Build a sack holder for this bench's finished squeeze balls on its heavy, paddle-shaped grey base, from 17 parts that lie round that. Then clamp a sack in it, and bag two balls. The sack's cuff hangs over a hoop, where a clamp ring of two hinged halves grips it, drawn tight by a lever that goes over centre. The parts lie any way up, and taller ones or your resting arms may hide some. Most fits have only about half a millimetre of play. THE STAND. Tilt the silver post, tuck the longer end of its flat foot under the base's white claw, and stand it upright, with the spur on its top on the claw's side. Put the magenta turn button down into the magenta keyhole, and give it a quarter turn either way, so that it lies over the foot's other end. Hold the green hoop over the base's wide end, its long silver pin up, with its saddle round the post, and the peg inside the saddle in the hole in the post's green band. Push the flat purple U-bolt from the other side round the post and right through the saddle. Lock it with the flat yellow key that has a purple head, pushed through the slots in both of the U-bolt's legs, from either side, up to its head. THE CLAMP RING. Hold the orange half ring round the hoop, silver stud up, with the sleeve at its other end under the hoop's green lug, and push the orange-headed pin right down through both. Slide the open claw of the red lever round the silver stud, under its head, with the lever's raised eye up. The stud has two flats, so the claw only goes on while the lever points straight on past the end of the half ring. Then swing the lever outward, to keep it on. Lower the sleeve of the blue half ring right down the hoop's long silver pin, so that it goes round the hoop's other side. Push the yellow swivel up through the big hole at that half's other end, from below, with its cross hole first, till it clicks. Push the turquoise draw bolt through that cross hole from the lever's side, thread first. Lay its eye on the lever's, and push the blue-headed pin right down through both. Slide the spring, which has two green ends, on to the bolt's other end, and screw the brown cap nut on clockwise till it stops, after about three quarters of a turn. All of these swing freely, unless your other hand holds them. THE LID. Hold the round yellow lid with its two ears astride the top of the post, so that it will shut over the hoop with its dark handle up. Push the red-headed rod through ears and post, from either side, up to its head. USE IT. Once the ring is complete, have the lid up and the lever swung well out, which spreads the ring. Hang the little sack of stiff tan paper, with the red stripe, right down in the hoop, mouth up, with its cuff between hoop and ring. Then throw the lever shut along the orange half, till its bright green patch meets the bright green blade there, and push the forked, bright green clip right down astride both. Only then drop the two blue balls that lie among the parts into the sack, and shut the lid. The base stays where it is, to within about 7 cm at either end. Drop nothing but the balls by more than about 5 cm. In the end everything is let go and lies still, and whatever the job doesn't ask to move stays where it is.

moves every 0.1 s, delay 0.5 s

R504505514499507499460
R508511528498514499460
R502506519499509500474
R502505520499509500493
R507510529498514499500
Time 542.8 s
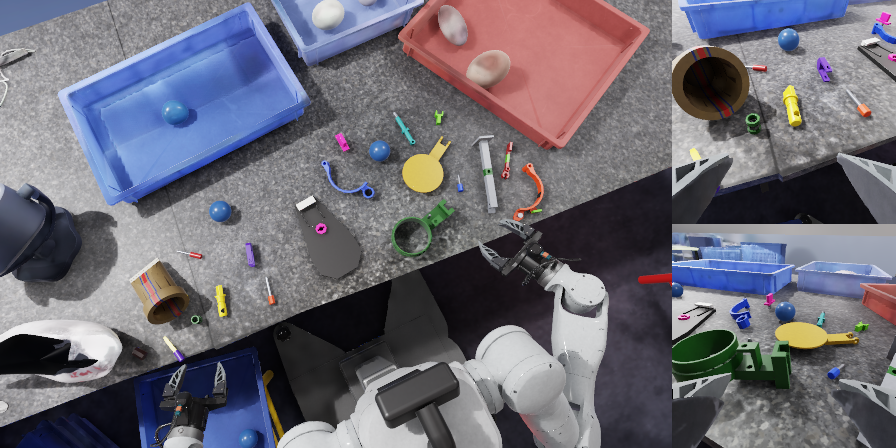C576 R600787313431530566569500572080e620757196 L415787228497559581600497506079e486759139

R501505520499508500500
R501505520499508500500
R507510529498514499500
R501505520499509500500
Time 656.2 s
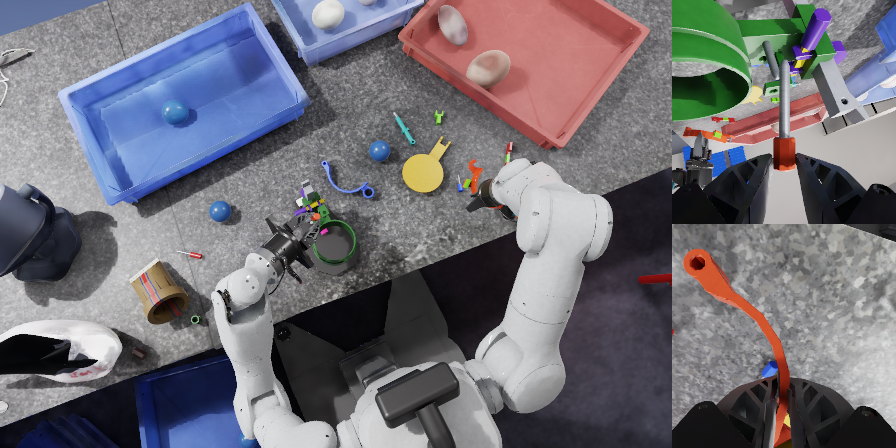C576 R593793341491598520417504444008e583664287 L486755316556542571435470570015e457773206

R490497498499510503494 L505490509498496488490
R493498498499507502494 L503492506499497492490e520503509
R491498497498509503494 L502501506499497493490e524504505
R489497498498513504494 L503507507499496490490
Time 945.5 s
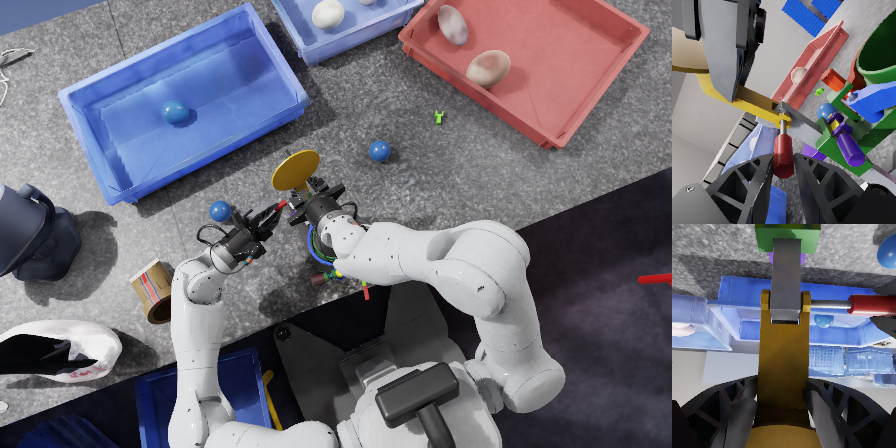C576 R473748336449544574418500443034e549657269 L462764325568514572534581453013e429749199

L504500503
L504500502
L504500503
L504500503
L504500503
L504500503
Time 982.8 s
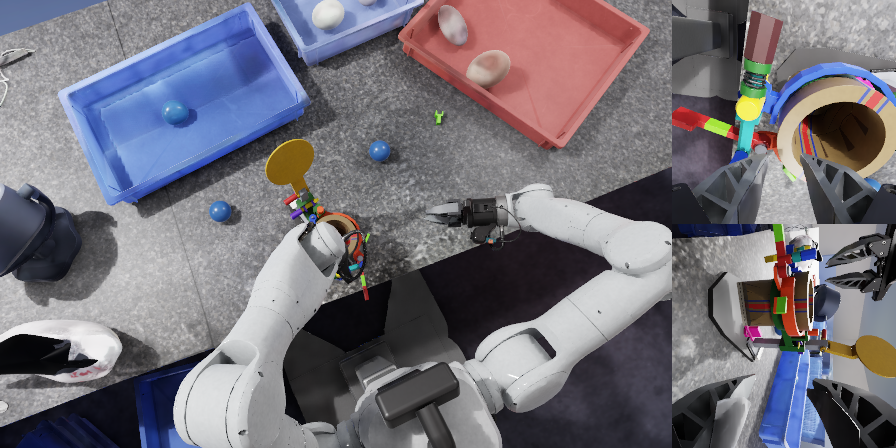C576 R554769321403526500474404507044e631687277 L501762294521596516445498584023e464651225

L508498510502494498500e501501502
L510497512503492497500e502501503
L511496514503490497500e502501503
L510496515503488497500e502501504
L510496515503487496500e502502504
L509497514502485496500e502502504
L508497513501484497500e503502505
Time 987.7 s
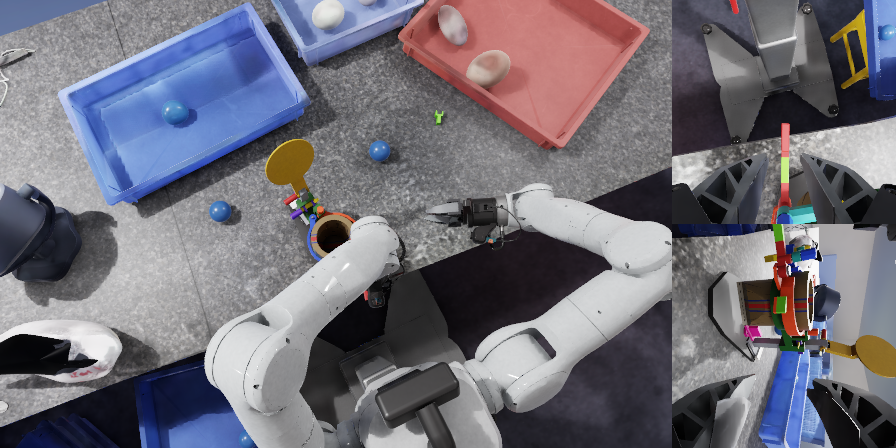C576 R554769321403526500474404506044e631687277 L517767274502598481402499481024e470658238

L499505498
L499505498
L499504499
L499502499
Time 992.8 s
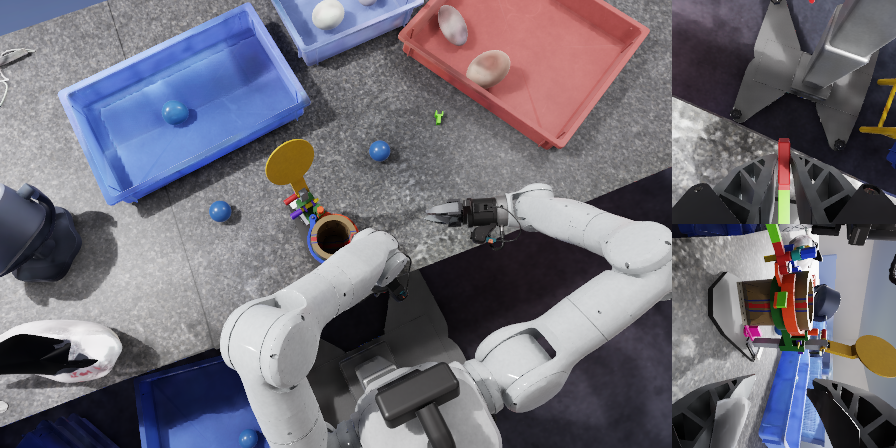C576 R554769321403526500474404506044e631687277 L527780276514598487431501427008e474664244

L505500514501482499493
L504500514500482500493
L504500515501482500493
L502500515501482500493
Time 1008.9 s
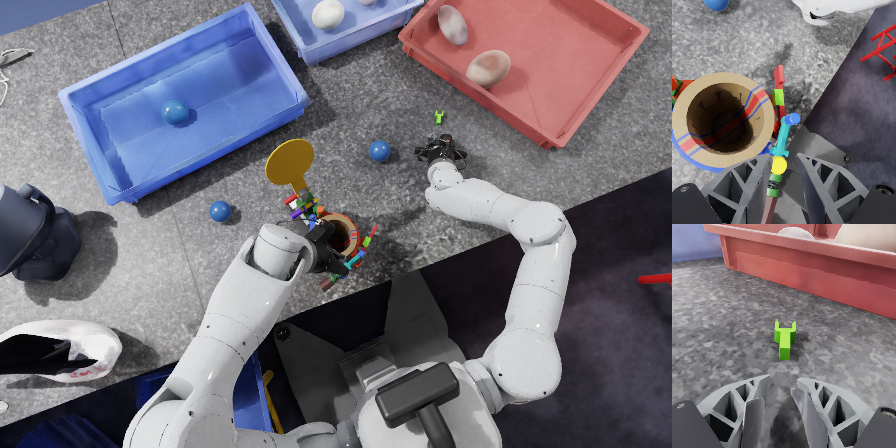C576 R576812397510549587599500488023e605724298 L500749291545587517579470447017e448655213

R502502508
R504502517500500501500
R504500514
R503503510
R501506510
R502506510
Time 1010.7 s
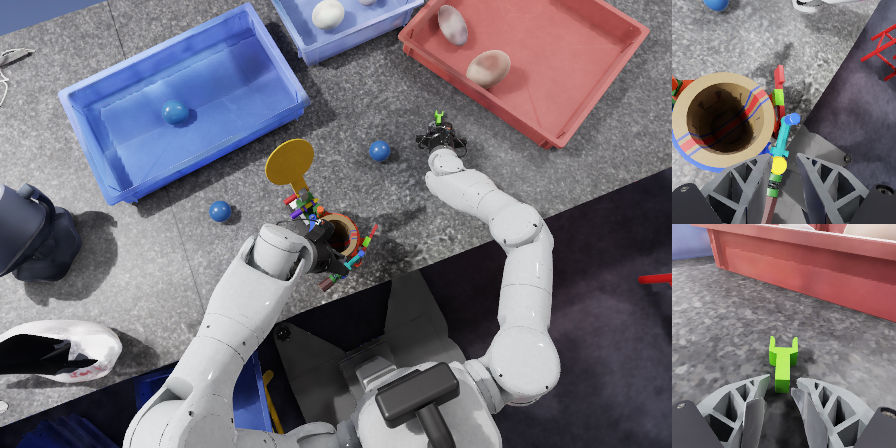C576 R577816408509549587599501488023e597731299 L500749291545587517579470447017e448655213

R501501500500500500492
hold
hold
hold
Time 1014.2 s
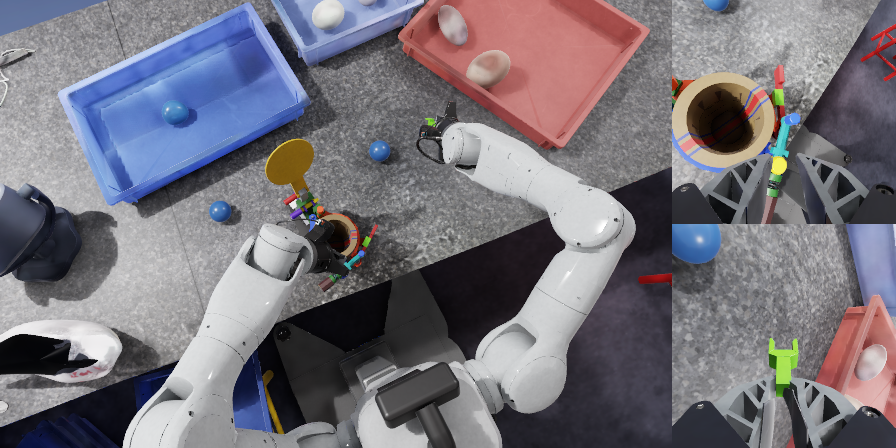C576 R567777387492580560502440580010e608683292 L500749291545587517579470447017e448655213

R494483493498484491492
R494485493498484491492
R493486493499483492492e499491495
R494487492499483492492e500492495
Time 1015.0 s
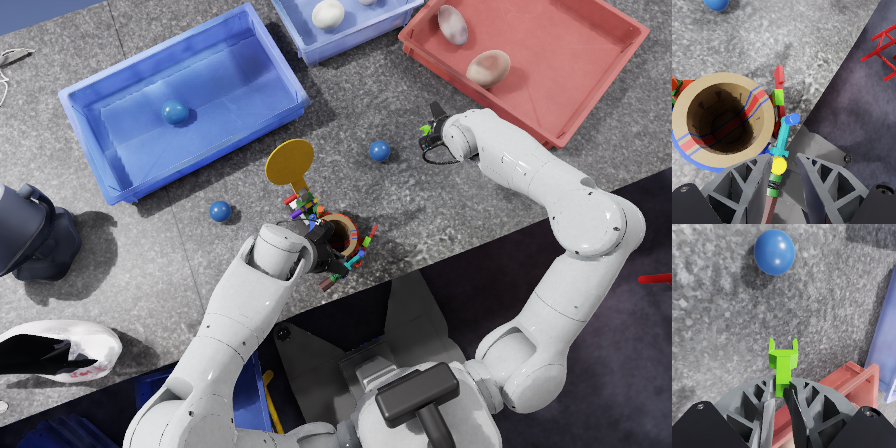C576 R562767380488587548451453573010e602672289 L500749291545587517579470447017e448655213

R493493491499484494492
R493494491499486495492
R495495493499489496492
R497496496500494498492
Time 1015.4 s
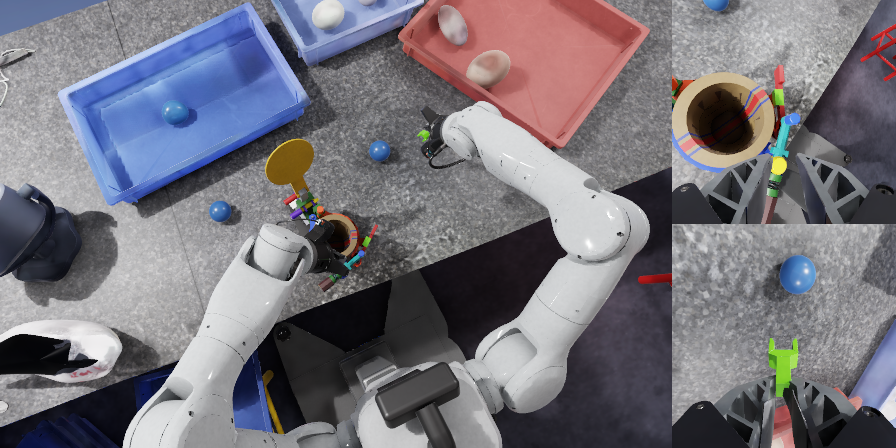C576 R559764375486590541426463557010e601668287 L500749291545587517579470447017e448655213

R498497497500495499492
R497497496500494499492
R496497496500494498492
R496497496500494498492
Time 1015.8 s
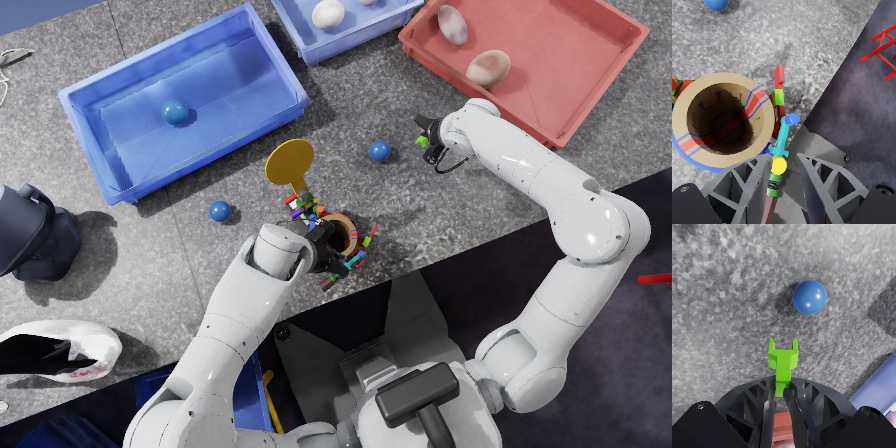C576 R556762371485592536414470541010e600667286 L500749291545587517579470447017e448655213

R496497496500493498492
R496497496500493499492
R497497498500497500492
R499498499
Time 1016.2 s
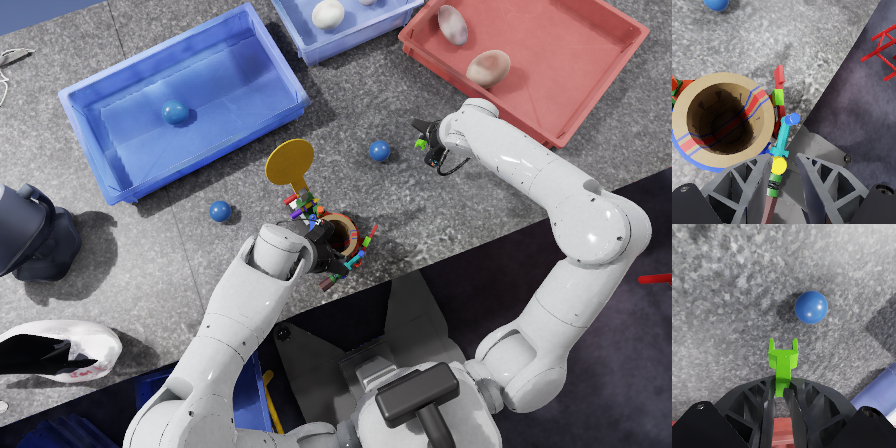C576 R555762370485593535411472535010e600666286 L500749291545587517579470447017e448655213

R499498500
R499498500
R500498500
R500498500
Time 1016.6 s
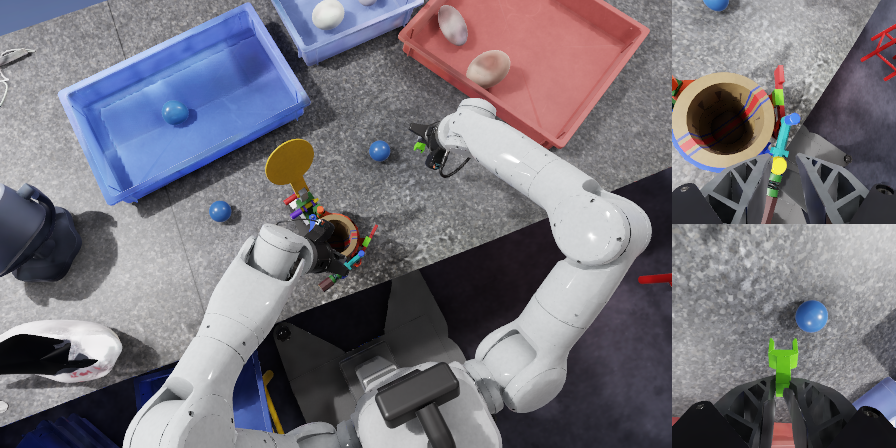C576 R554762368484593533407474528010e599665285 L500749291545587517579470447017e448655213

R500498500
hold
R496499494499492498492
R492500488498484496492
R490500486499481496492
R489499486499481496492
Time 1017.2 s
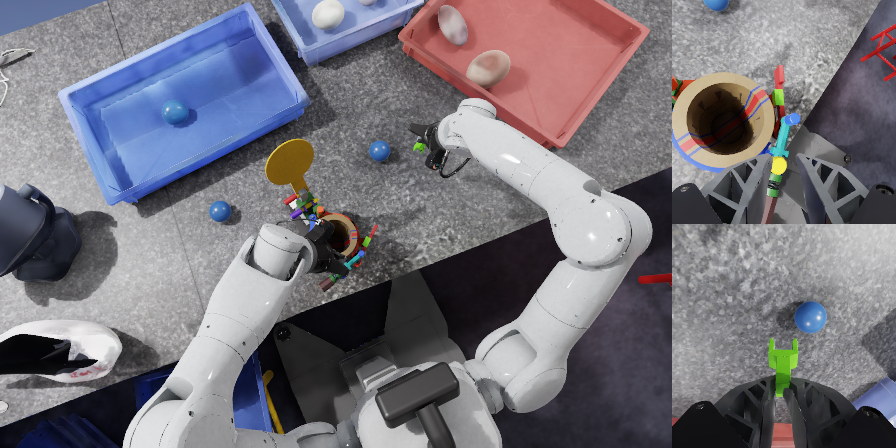C576 R554761368484593533408474528010e600665285 L500749291545587517579470447017e448655213

R489499485498481496492
R489499486499481497492
R490499486499482497492
R490500485498482498492
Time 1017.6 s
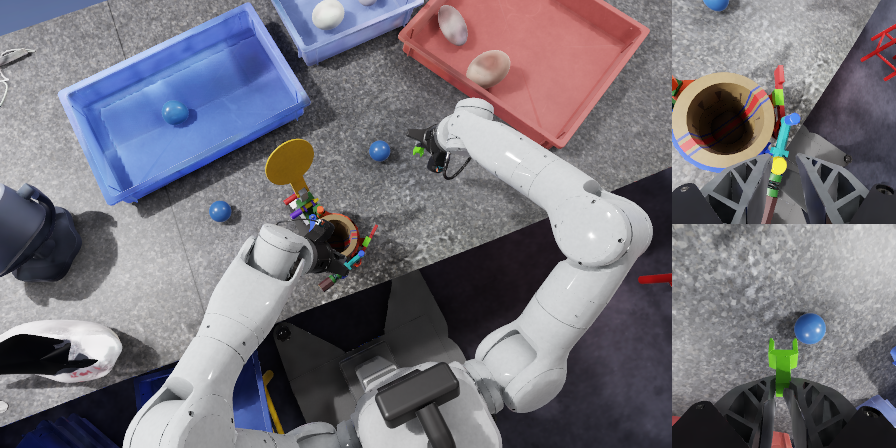C576 R552761365483594529403478514010e599665285 L500749291545587517579470447017e448655213

R489499485499481498492
R490500484499481498492
R489501483498481499492
R489502484498482499492
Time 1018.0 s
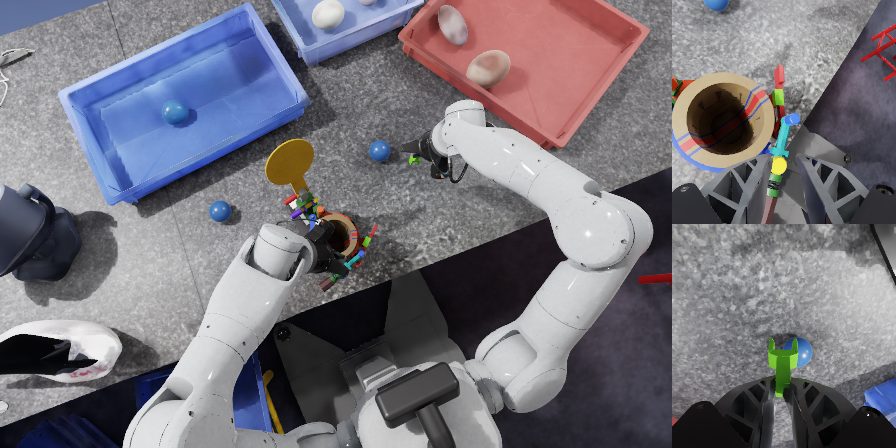C576 R548761358481596521403485483010e600665285 L500749291545587517579470447017e448655213

R490502484499481500492e500501501
R490501484499481500492e497499500
R493500484499482499492
R490500484499481500492
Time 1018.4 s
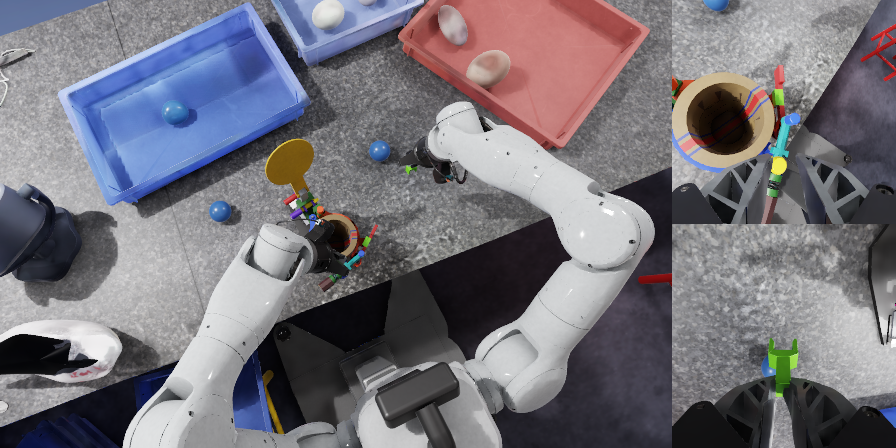C576 R544761353479597515410487459010e602666285 L500749291545587517579470447017e448655213

R489501483499481501492e496498500
R490501483499481502492e490492498
R493500485500481500492
R493500486501482501492
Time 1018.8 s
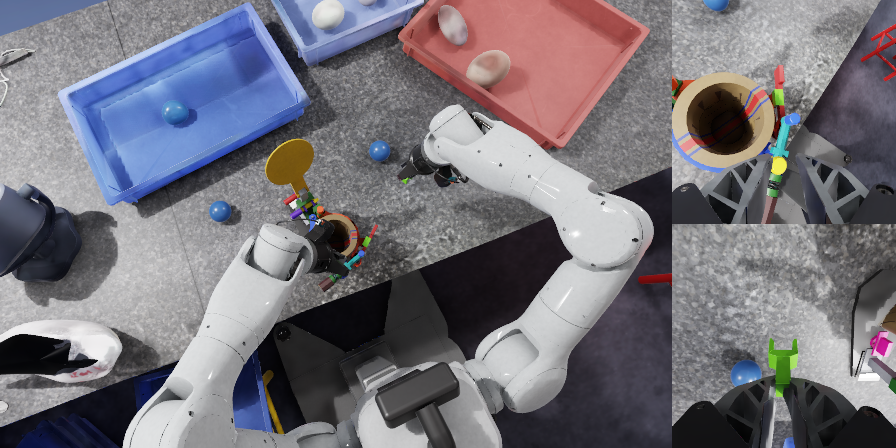C576 R540761347477597508424487436010e602667285 L500749291545587517579470447017e448655213

R490500484501482503492
R491501483500481503492e490492497
R491500484500481503492e488491497
R494500485501482502492
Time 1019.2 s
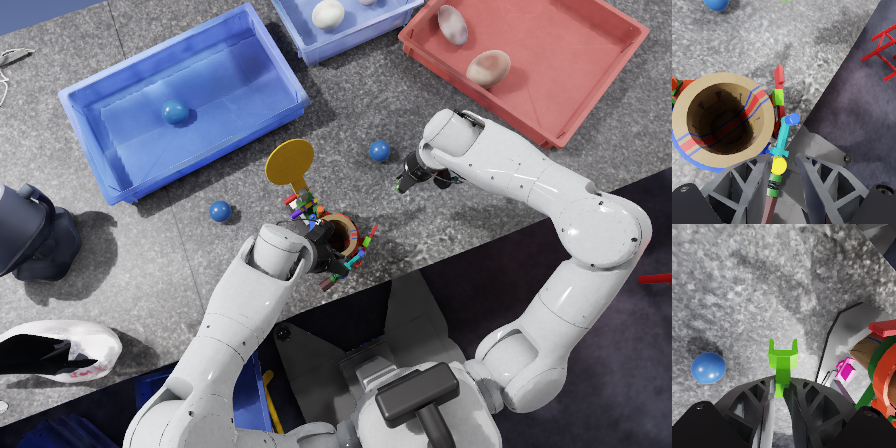C576 R536761340474597499449486415010e602666285 L500749291545587517579470447017e448655213

R493500485501482503492
R492500484501482503492
R491500484501482504492
R491500483500481504492
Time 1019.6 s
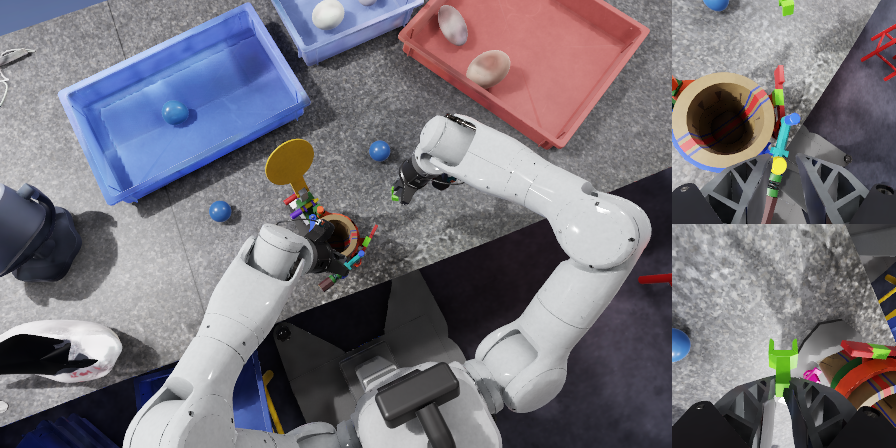C576 R532761333471595493475485404010e600665285 L500749291545587517579470447017e448655213

R492501484500482504492
R492501485501482505492
R492501484501482505492
R492501483500482505492
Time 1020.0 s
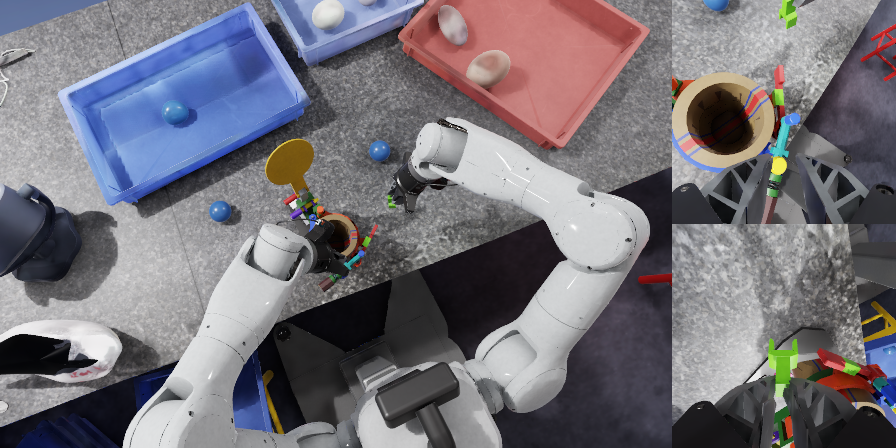C576 R529761327469594486503487401010e599664285 L500749291545587517579470447017e448655213

R492501483500482505492
R492501484501482505492
R492501484501482505492
R493501483500482505492
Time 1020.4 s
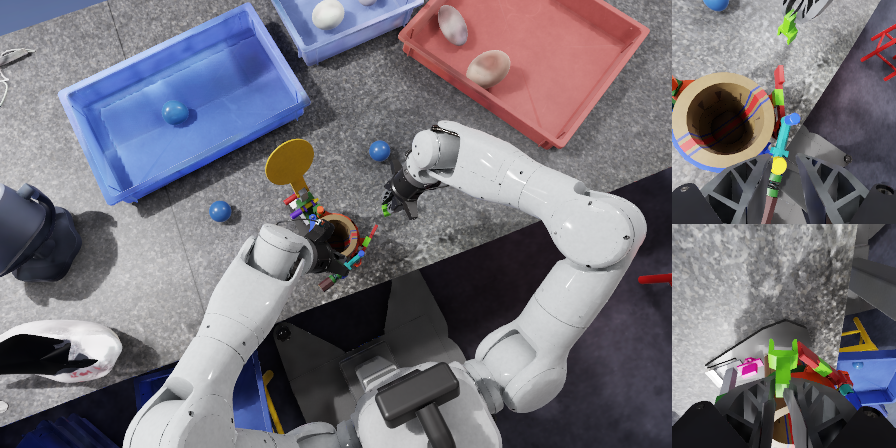C576 R525760320467592479531489405010e598665286 L500749291545587517579470447017e448655213

R493501484500481505492
R492501485501481505492
R492501485501482505492
R493501486500484505492
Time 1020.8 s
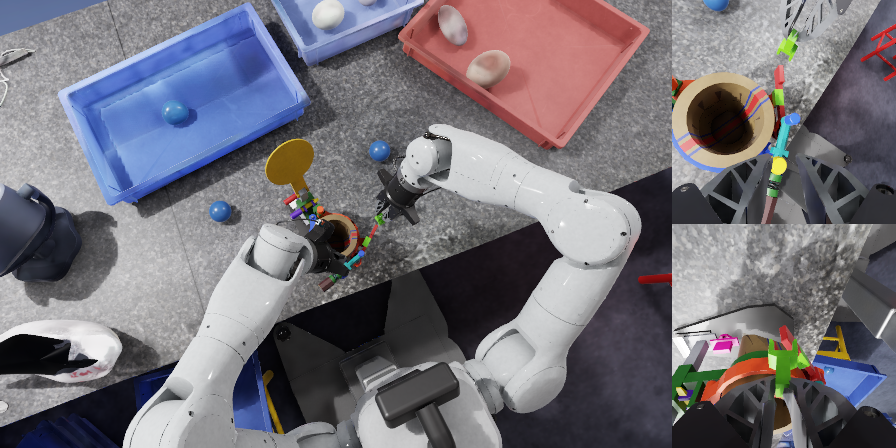C576 R522760314467590471556494417010e597667287 L500749291545587517579470447017e448655213

R495501492500490503492
R497505496500495501492e493500502
R498507497500496501492
R499509498500496500492
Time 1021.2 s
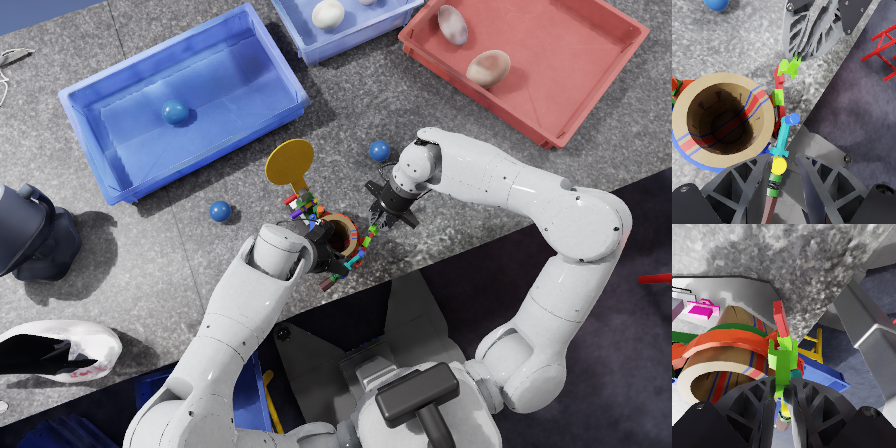C576 R519760308468588464575500433010e596668288 L500749291545587517579470447017e448655213

R499508499500497500492
R498506498500498501492
R499505498501498501492
R499505498500497500492
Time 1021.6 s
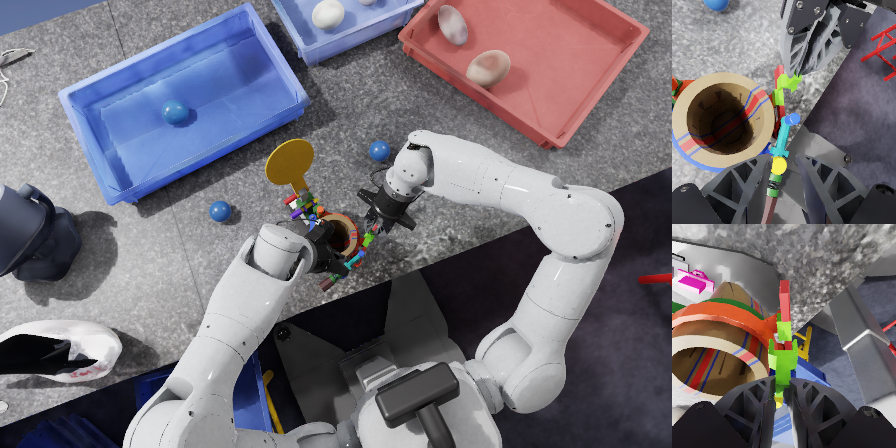C576 R517761304470586460584503445010e593669290 L500749291545587517579470447017e448655213

R499506497500497500492
R499505499
R499502499
hold
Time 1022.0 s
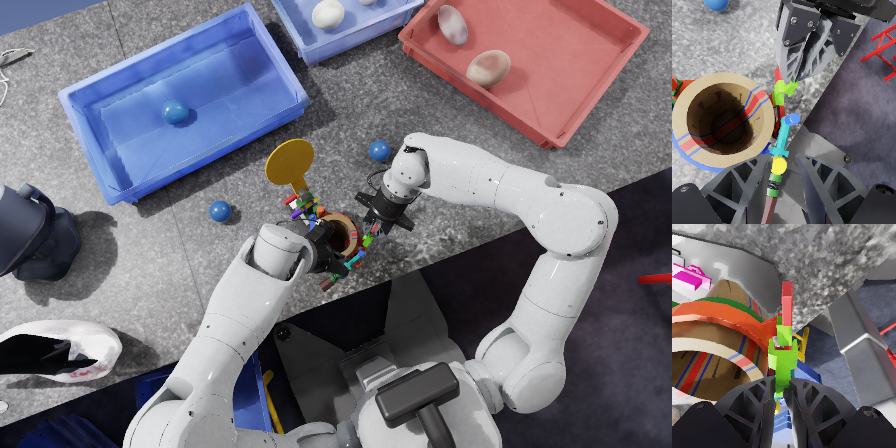C576 R517764304471587459585505448010e592670291 L500749291545587517579470447017e448655213

hold
hold
hold
hold
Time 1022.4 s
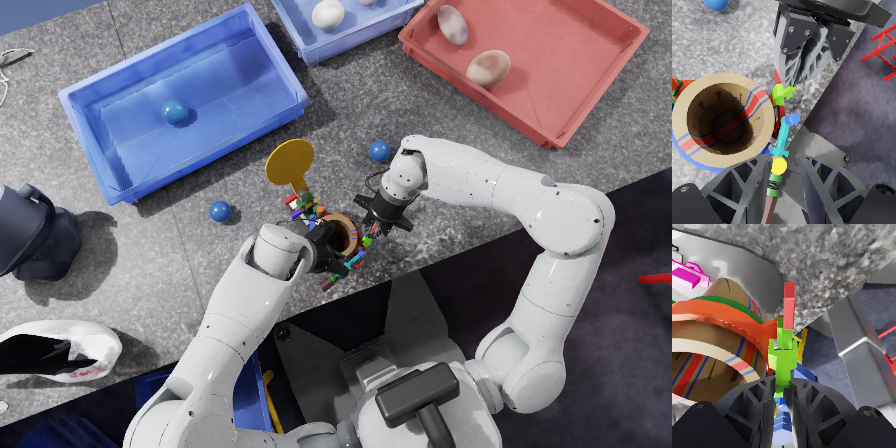C576 R517765303472587459587505450010e591670291 L500749291545587517579470447017e448655213

hold
R500503499
R500506499500501499492
R501505499
R501503500
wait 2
R501502501
R501503501
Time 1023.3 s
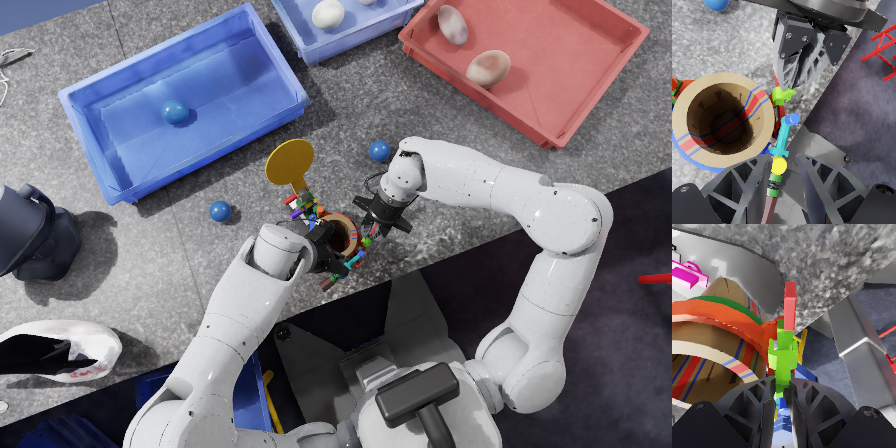C576 R516767302472587459587504450010e591671292 L500749291545587517579470447017e448655213

R500502500
R500502500
R500502500
R500503500
R500503500
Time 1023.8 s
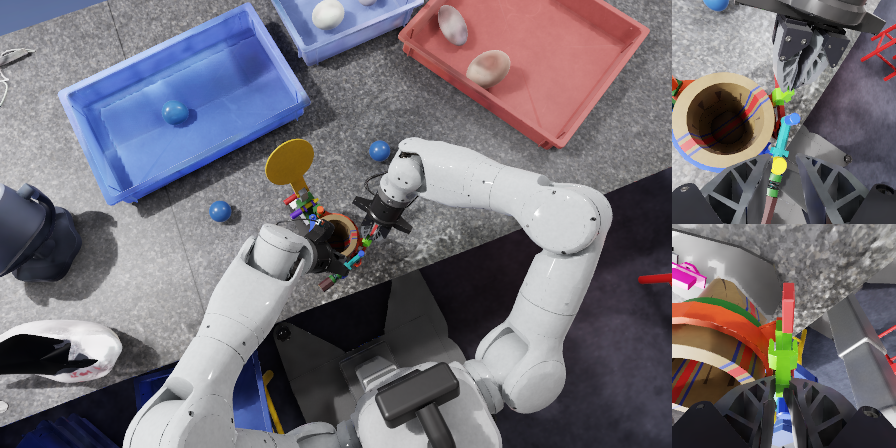C576 R516767302472587459587504450010e590671292 L500749291545587517579470447017e448655213

R501504500
R500504501
R500503500
hold
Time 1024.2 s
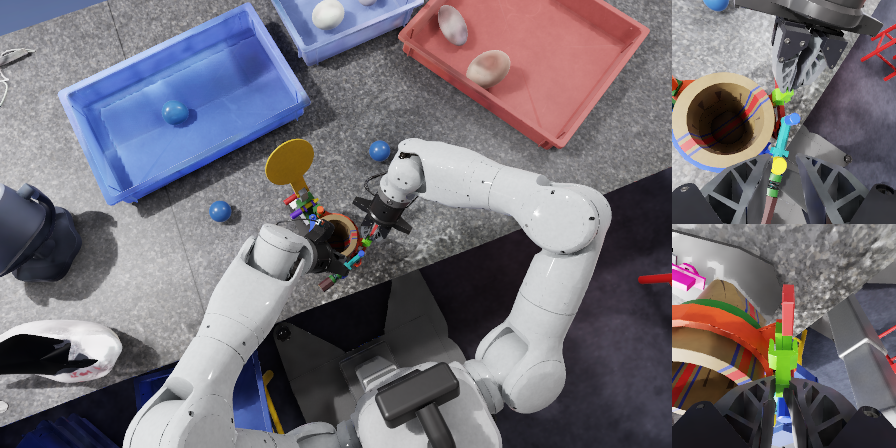C576 R516768302472587459586504450010e590671292 L500749291545587517579470447017e448655213

hold
hold
R500501501
R500503501
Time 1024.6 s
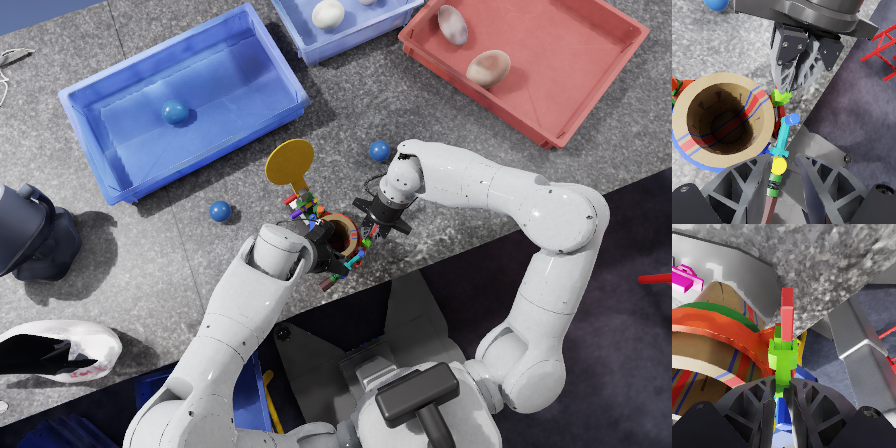C576 R516769302472587459586504450010e590672292 L500749291545587517579470447017e448655213

R500504501
R500504500
R500504500
R500504500
R500502500
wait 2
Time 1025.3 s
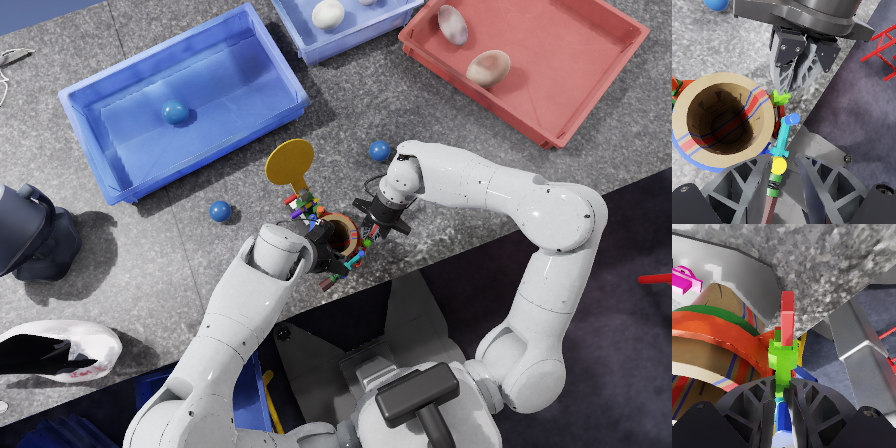C576 R516771302472587459586504450010e589672293 L500749291545587517579470447017e448655213

hold
hold
R500500499
R500500499500500500514
R500500500500500500511
R500500500499500500507
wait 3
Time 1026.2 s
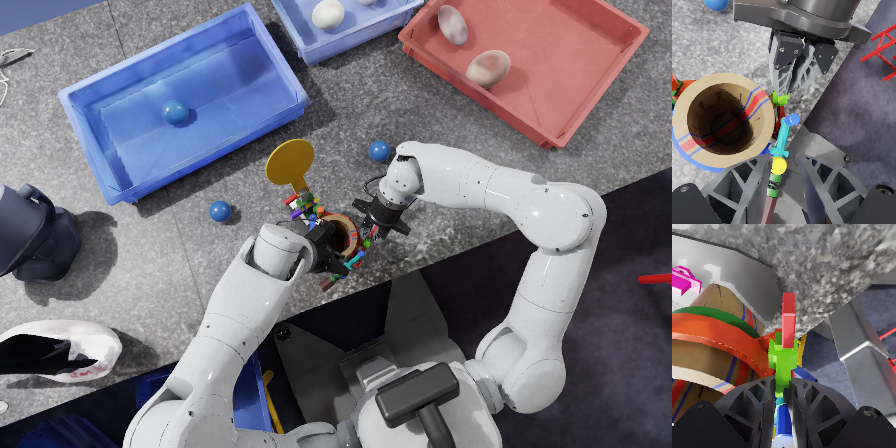C576 R516771302472587459586504450011e589673293 L500749291545587517579470447017e448655213

hold
hold
hold
hold
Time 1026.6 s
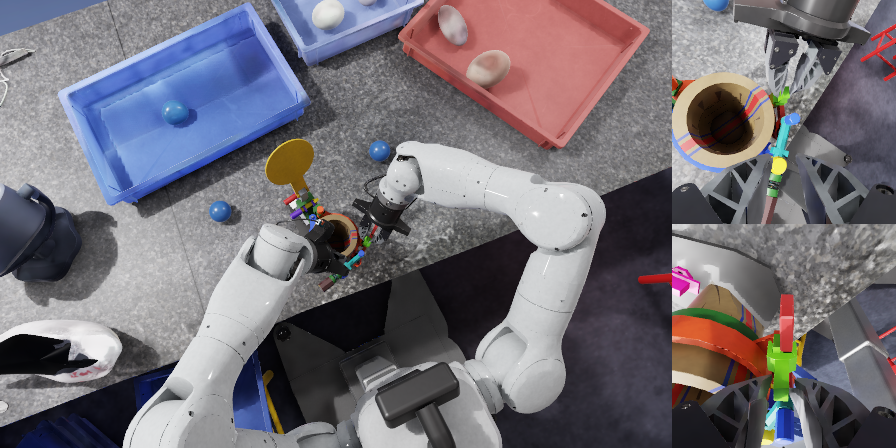C576 R516772302472587458586504450020e590672293 L500749291545587517579470447017e448655213

hold
R506480508501500501500
R513460517
R510447515505504507500
R506444506509507512500
R507443498510507513500
R507442497510507513500
R507442496509507514500e545493461
R506442496510507514500e543499461
R507443496510508513500
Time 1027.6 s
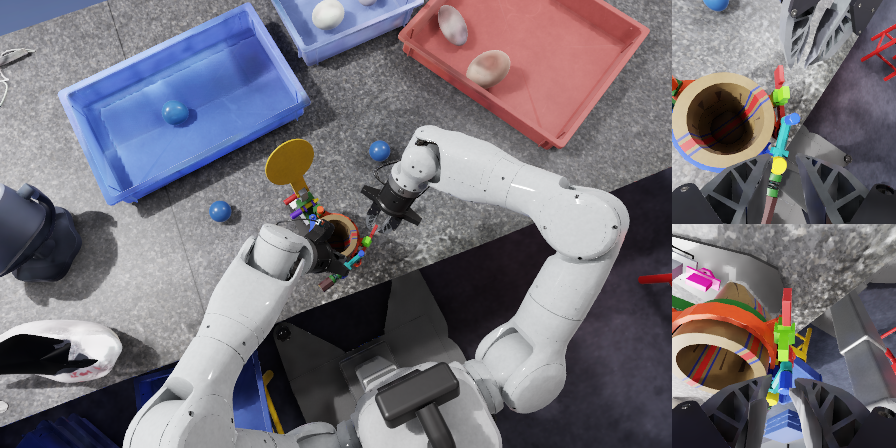C576 R520754306463586464583513447020e601668286 L500749291545587517579470447017e448655213

R506442495510507514500
R504465497506504509500
R501488498503501503500
hold
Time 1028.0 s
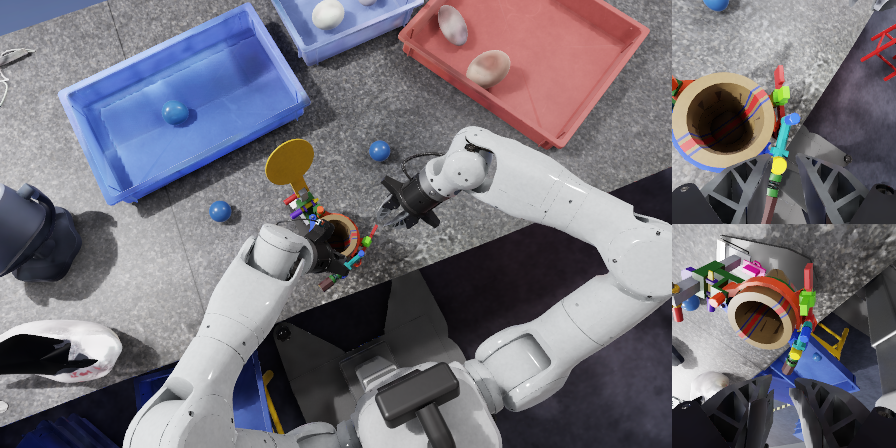C576 R523731305445581480573535441020e619666272 L500749291545587517579470447017e448655213

hold
hold
hold
L492498504502498501500e499499496
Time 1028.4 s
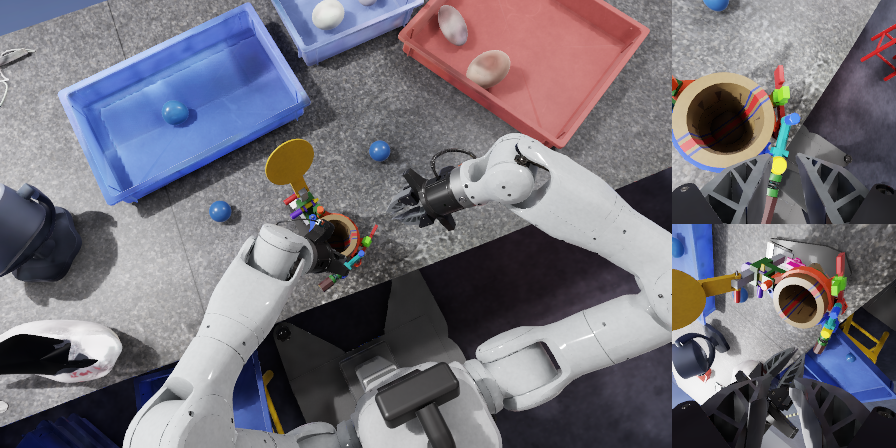C576 R525716304434575490564548440020e630668263 L500749291545587517579470447017e448655213

L471491513506493503500e495499486
L441481523510486504500e489500473
L413471527514480505500e484502461
L389464523517475506500e481506451
L374462512518471506500e479513444
L366466497517469505500e479521442
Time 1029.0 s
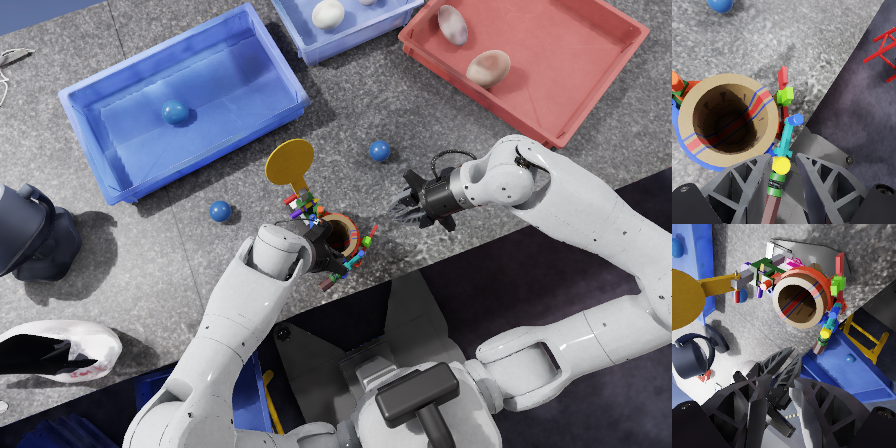C576 R525716304435575491564549441020e630669263 L495748293543588522582473449017e446655209

L367475481516469503500e480529443
L375489468515470500500e481537446
L390506461512473498500e482543453
L408521460509476497500e484547462
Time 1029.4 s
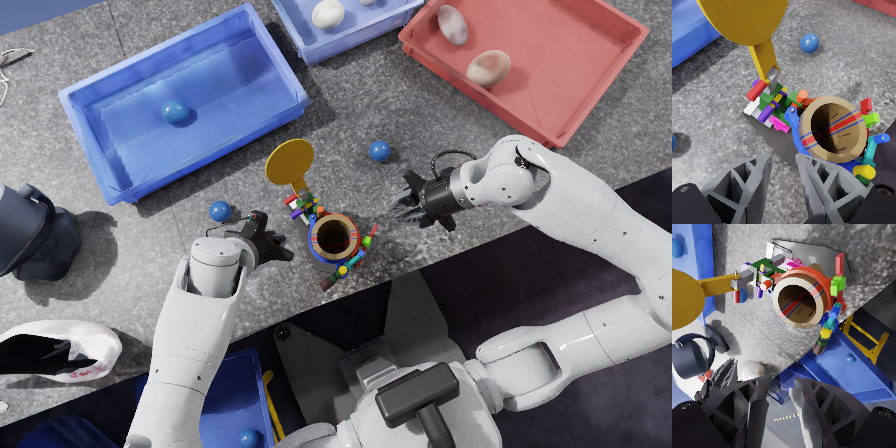C576 R525716304435575491564549441020e630669263 L459737302526583549595487470017e441657195

L429531466507480496500e486546472
L449537474505484495500e488543481
L465537482503488495500e491537489
L479530489502492496500e494528494
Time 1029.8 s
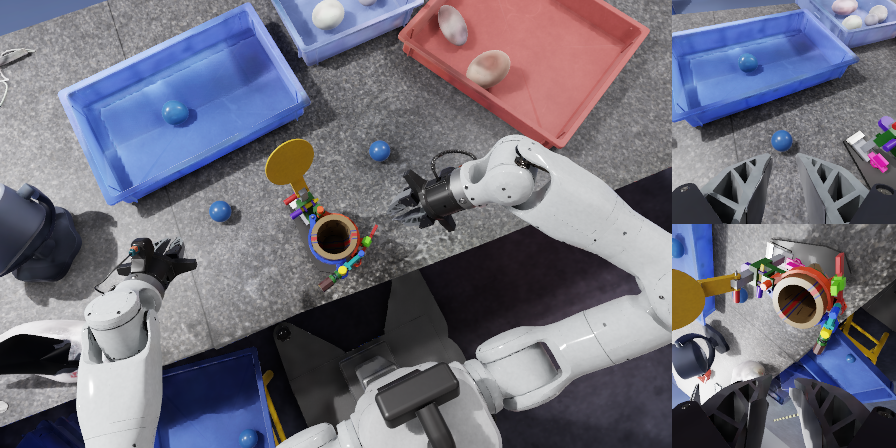C576 R525716304435575491564549441020e630669263 L401730291494569572599493516017e432672172

L489517495501496498500e497517497
L496506498e499507499
hold
hold
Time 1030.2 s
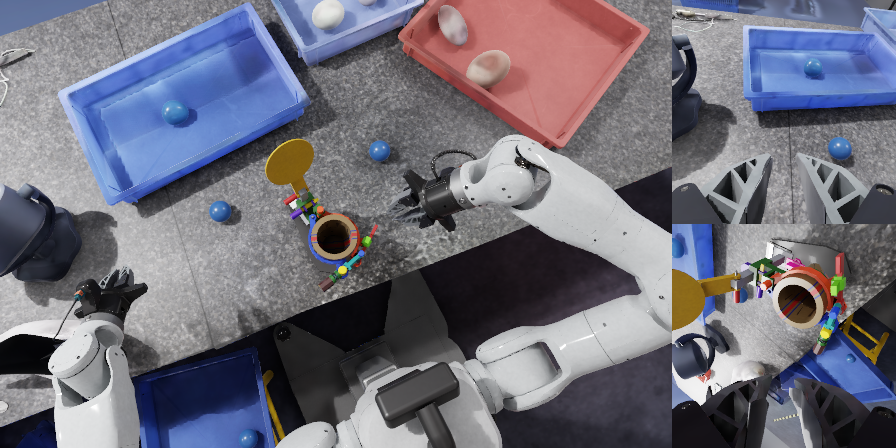C576 R525716304435575491564549441020e630669263 L377744280480565573591485538017e427688162

hold
hold
L498504500e499504500
L495515499500498498500e497512500
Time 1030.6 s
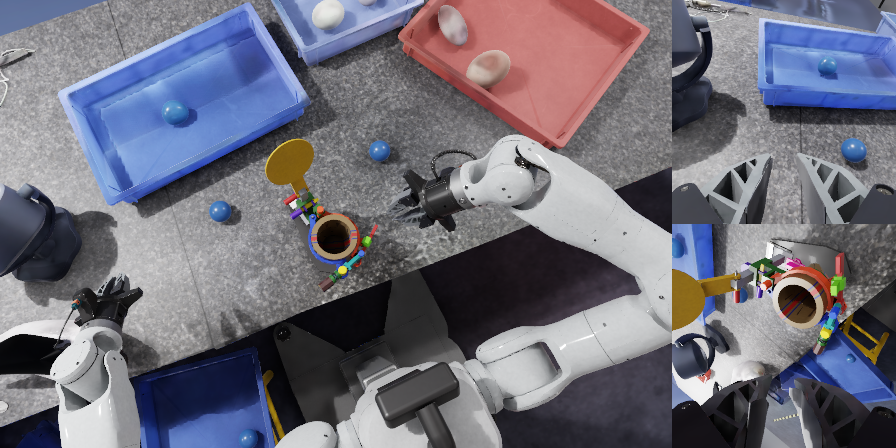C576 R525716304435575491564549441020e630669263 L375749279478564573590483541017e425694161

L493530498500495496500e495523500
L494545499500494496500e494533503
L500556506500495495500e492540508
L510565516498497494500e492545517
L522568528497500495500e492547526
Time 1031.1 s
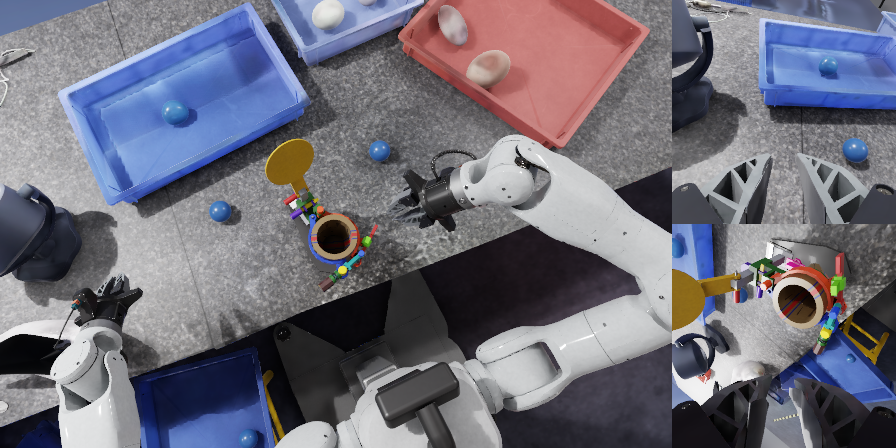C576 R525716304435575491564549441020e630669263 L374751279478564573589483542017e424697162

L534565541497503497500e493545535
L545559550496506500500e495540543
L553549556495509503500e498532550
L556536558496511505500e500524552
